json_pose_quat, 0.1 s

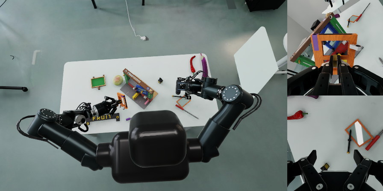R 389 -289 154, 32 -4 -95, -93 14 -33, 83. L 316 161 194, 43 -80 -42, -80 -12 -59, 11. Camera 9 17 1214, 31 -1 -95, -7 -100 -1
{"right": {"position": [0.389, -0.289, 0.154], "rotation": [0.111, -0.644, 0.747, -0.122], "gripper": 0.083}, "left": {"position": [0.316, 0.161, 0.194], "rotation": [0.098, 0.530, -0.657, 0.527], "gripper": 0.011}}

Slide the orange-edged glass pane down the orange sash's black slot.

{"right": {"rotation": [0.112, -0.644, 0.747, -0.122]}, "left": {"position": [0.309, 0.133, 0.206], "rotation": [0.113, 0.507, -0.631, 0.576], "gripper": 0.000}}
